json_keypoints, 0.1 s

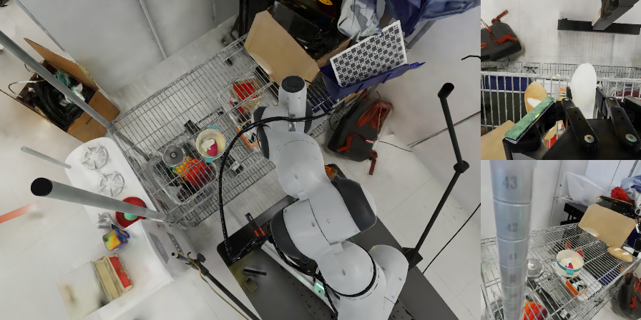R 541 -171 86, -15 -5 -99, -12 99 -4, 36. Camera 313 212 1271, 19 -13 -97, -54 -84 0
{"arm": {"points": [558.5, -165.0, 204.1, 544.4, -199.4, 86.5, 537.6, -143.4, 84.5]}}

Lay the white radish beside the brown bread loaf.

{"arm": {"points": [604.2, -158.7, 191.7, 586.4, -181.3, 74.8, 581.5, -162.0, 73.5]}}
